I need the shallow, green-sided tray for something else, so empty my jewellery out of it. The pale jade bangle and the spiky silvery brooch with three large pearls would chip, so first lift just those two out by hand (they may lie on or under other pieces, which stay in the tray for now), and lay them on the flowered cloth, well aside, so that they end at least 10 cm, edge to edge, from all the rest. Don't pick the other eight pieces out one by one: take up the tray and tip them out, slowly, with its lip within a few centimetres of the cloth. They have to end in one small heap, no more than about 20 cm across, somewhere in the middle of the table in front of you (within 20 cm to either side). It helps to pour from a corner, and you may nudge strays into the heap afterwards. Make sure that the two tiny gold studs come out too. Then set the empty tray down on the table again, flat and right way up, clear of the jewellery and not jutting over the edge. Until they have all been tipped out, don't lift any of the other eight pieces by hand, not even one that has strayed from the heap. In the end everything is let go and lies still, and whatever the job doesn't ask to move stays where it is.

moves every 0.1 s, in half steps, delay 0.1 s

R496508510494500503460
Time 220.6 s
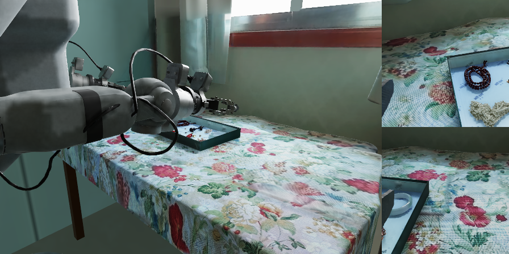C517 R519537433558521578580502440101e417521304 L442540509576526560562502422100e304515423

R492514517490500507460
R484520537485498513467e548520504
R479530549478498518486e567530517
R473530560475496518500
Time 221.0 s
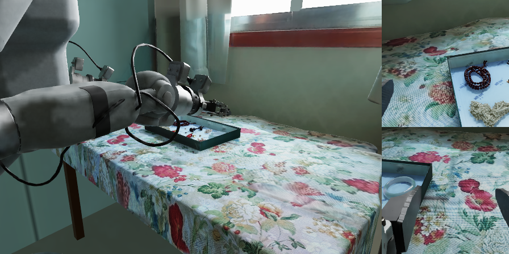C517 R517543437556535575580502439061e422523306 L442540509576526560562502422100e304515423

R472528562478496518500
R475526561478498518500e665522524
R475530561475498518500e769484504
R472544559467494518500e808454533
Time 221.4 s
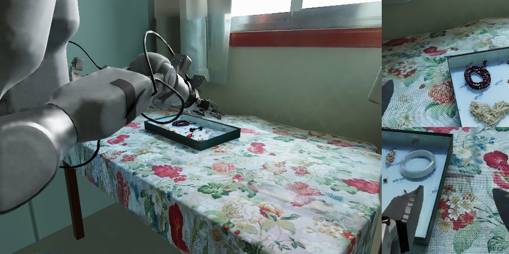C517 R512550448549553569579505439059e442529314 L442540509576526560562502422100e304515423

R470552560464492518500e757454581
R479548554465494516500e695460608
R487536551471496513500e632470608
R493520543482498508500
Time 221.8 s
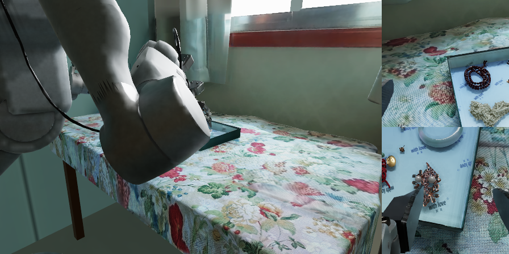C517 R506560458538574556581504441059e484523325 L442540509576526560562502422100e304515423

R497516533486498506500
R489518526487498507500e541484553
R498512523490500504500e539480546
R496510518493500504500
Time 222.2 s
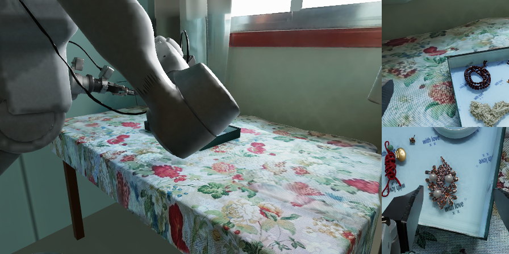C517 R504564464533581548581502442059e495521338 L442540509576526560562502422100e304515423

R496508516493500504500
R496508513493500504500e529480528
R498508514494500503500e539470526
R506506511494498500500
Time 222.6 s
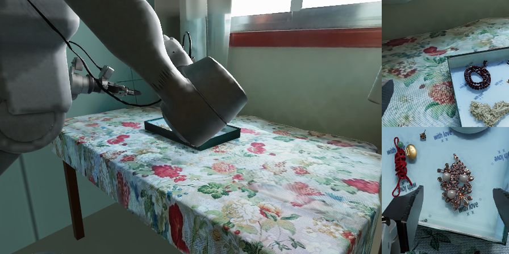C517 R502566467529585545581503442059e499519345 L442540509576526560562502422100e304515423

R499508510494498503500
R499506507e519484515
R500502503e517484508
R504498501
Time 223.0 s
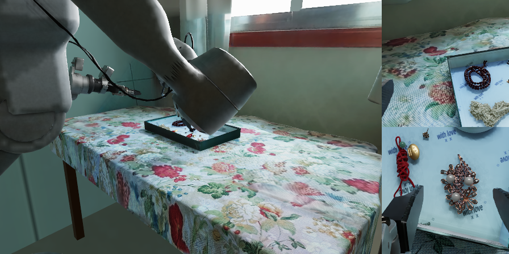C517 R502567469528586542581502442059e502516348 L442540509576526560562502422100e304515423

hold
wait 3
R506516508499500501500
R510532515494502503500
R513546512494502503500e519482524
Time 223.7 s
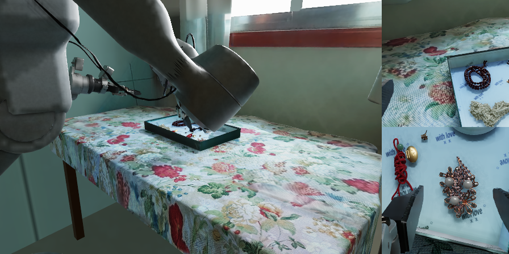C517 R503569470527587542581502442059e504514349 L442540509576526560562502422100e304515423

R512548511e526474516
R513540501
R506530500
R501514499499500501460e514484505
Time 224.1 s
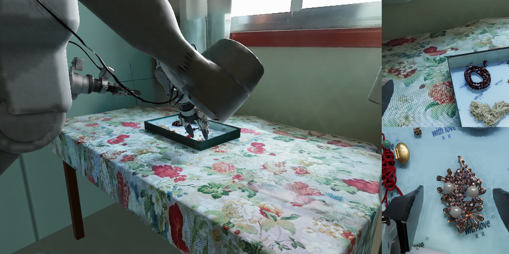C517 R504577472527588540581502442059e506512352 L442540509576526560562502422100e304515423

R499506499499500501460e514484505
R506498500500500497460
R501500499500500500462
R500500500500500500462
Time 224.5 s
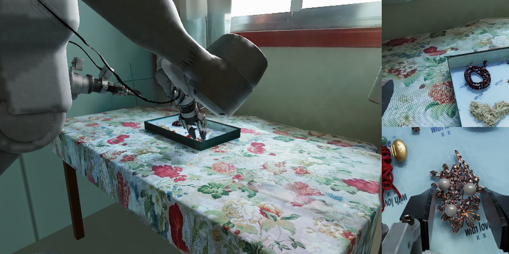C517 R504578472526588540581502442039e508510353 L442540509576526560562502422100e304515423

R500500500500500500462
R501488501
R500476500
R500454497e528462505
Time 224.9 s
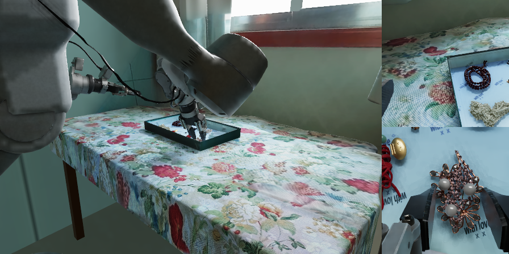C517 R504577472526588539581502441039e508509353 L442540509576526560562502422100e304515423

R500440494e538448503
R504434482
R498438470
R495464479e518468484
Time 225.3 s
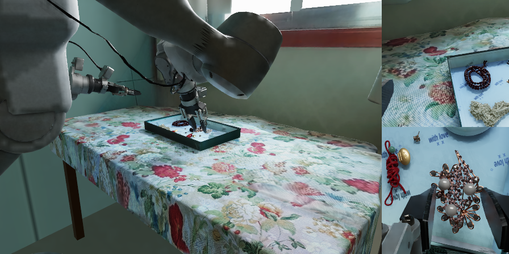C517 R504567468526588539581502441039e513502352 L442540509576526560562502422100e304515423

R496482496e513478498
R496498502
hold
hold
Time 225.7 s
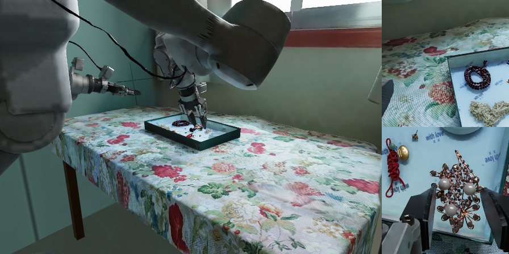C517 R504564467526588539581502441039e515499350 L442540509576526560562502422100e304515423

hold
R497500489
R498500476
R494504451500496500490e514464453
R490506432500492500490e514454436
R492504427499492499490
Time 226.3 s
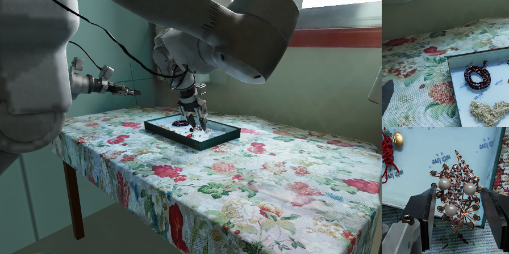C517 R503564460525588540582503443039e516495344 L442540509576526560562502422100e304515423

R490502430500494500490
R487506427500494500490
R488508423500494500490
R487514424499494501490
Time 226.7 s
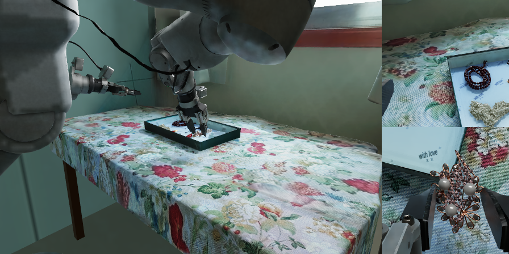C517 R503565446525587542584502446039e516487329 L442540509576526560562502422100e304515423

R487518424e488454434
R485520428499496501490
R487526438
R492530448
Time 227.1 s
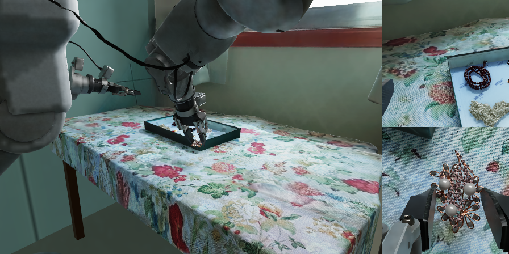C517 R501568431523587543586502449039e513479316 L442540509576526560562502422100e304515423

R490532458
R492526465
R494520475
R495518482
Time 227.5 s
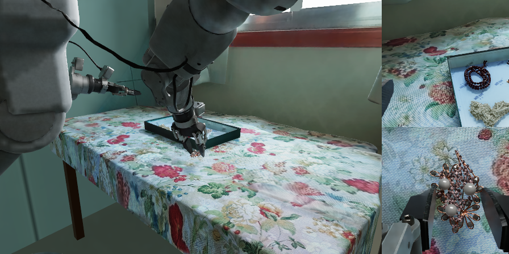C517 R500573425523588542586502449039e512476311 L442540509576526560562502422100e304515423

R497520489
R498520490
R500520492
R500514494
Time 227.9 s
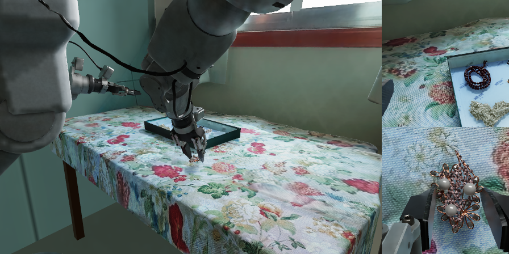C517 R500576423523588542586502449039e511476310 L442540509576526560562502422100e304515423

R498514496
R500516497
R498514496
R500508497500500500516
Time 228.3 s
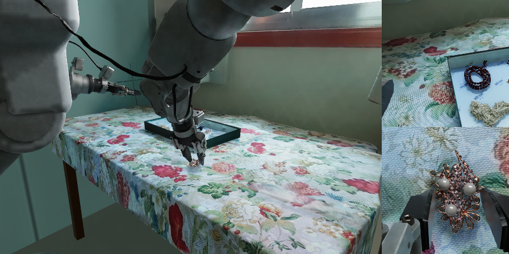C517 R500578423523588542586502449039e511477311 L442540509576526560562502422100e304515423

R499504499500500500516
R500504497500500500514
R500502497500500500505
R500502497
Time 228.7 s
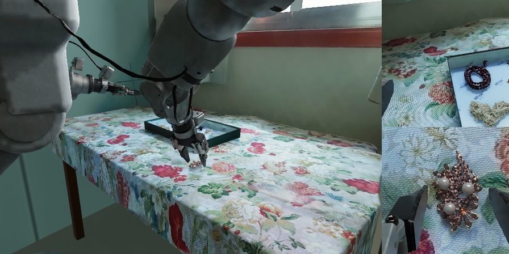C517 R500578423523588543586503449053e511477311 L442540509576526560562502422100e304515423

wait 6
R499482504
R500464508
R505440535501500499475
R511428558501500499475
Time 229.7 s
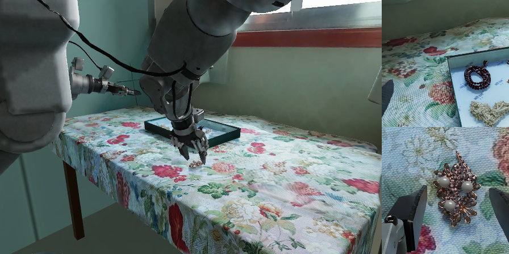C517 R500575423522588541586502449050e511476311 L442540509576526560562502422100e304515423

R512446577504498498481
R516472582503498497494
R518492577
R522492579
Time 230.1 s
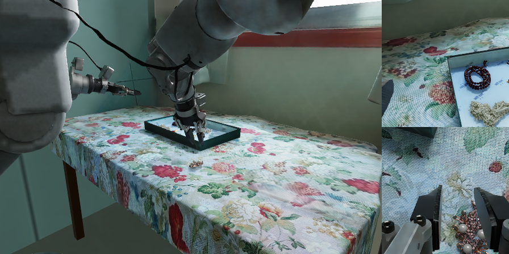C517 R502567438522588542586502449029e515482321 L442540509576526560562502422100e304515423

R520496577503500497500
R522498576
R519500573
R522498576
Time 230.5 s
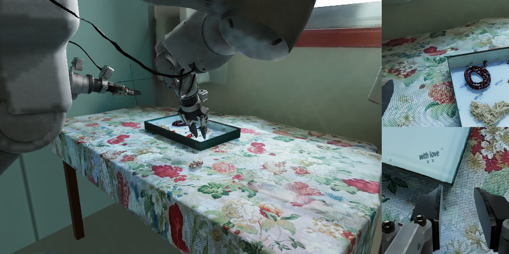C517 R504567451523588543586502450029e517488333 L442540509576526560562502422100e304515423

R519498576
R520498574e515498572
R520498574501502499500e515492572
R522498576
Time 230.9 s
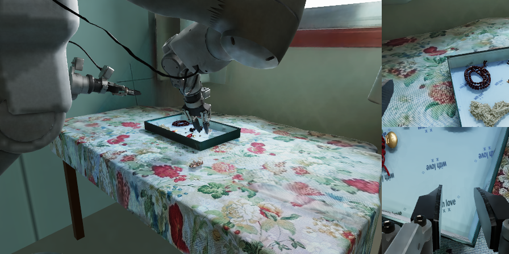C517 R507568466523587543586502449029e519491346 L442540509576526560562502422100e304515423

R516500573
R514500566
R514500555501500499500e507482554
R512498545e510474545
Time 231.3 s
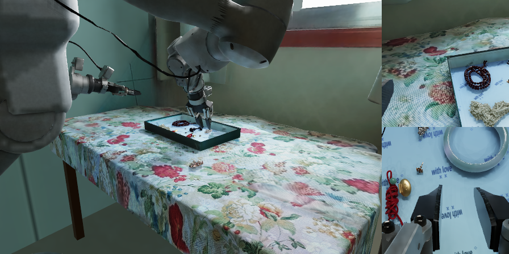C517 R510568479524587543586502449029e520491359 L442540509576526560562502422100e304515423

R511496529
R506498525
R505498524
R503498523e506478525
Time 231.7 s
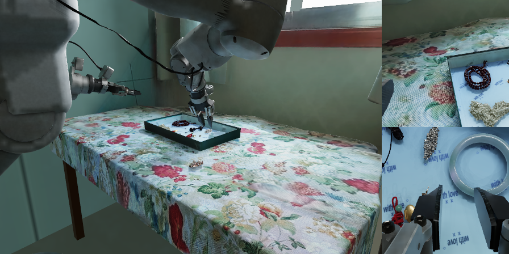C517 R512568485524587544586502449029e521488365 L442540509576526560562502422100e304515423

R503498520e508472524
R505496518
R503498517
R500498514
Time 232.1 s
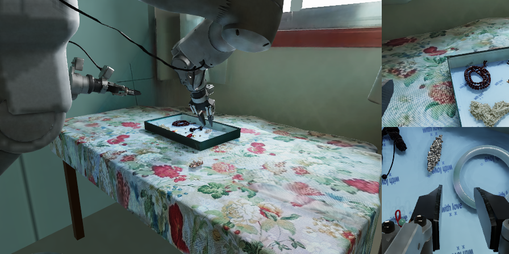C517 R512568488524587543586501449029e521485369 L442540509576526560562502422100e304515423

R500498511e506478514
R500496511e507474515
R503494508
R502496504
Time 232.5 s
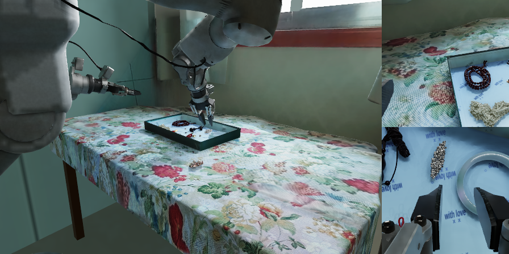C517 R513568490524587543586501449029e522483372 L442540509576526560562502422100e304515423

R497498503
R497498503
R497498503
hold
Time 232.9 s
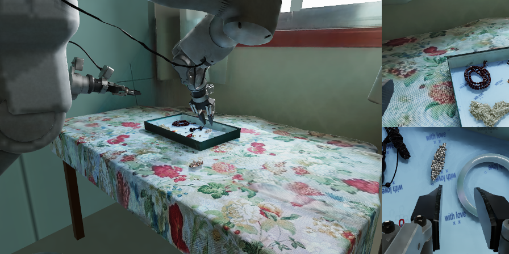C517 R513568490524587544586502449029e522483372 L442540509576526560562502422100e304515423

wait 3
R509514508503500500500
R519526515
R519544509
R513550504
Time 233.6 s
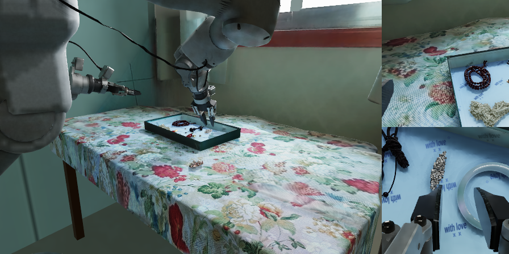C517 R515571493524586545586502449029e521483373 L442540509576526560562502422100e304515423

R504542498
R503530497
R500514500500500500472e500494506
R499508499500500500472e502492504
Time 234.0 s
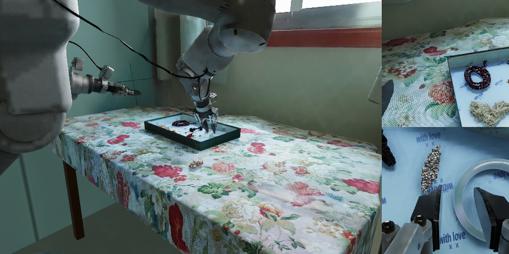C517 R516577493524586545586502449024e520486374 L442540509576526560562502422100e304515423

R501500499501500499482
R500498500500500500493
R499500499500500500493
R500500500500500500493
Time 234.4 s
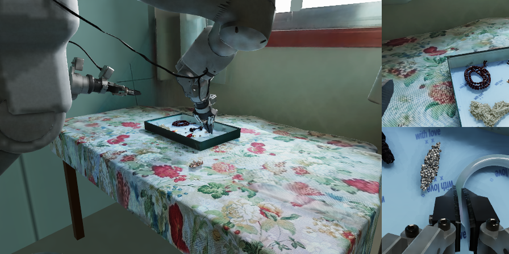C517 R516578493524586545586502449008e520485375 L442540509576526560562502422100e304515423

R500488500
R500476500
R501454496
R503442494
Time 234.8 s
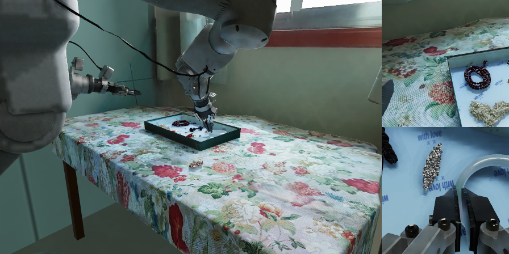C517 R515574493524586545586502449008e521483373 L442540509576526560562502422100e304515423

R504438482
R502438469
R502462477
R497484494e506482494
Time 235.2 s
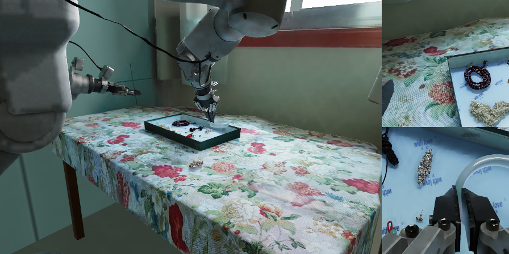C517 R517565489525586545586502449008e523479369 L442540509576526560562502422100e304515423

R496498499e503488503
hold
hold
hold
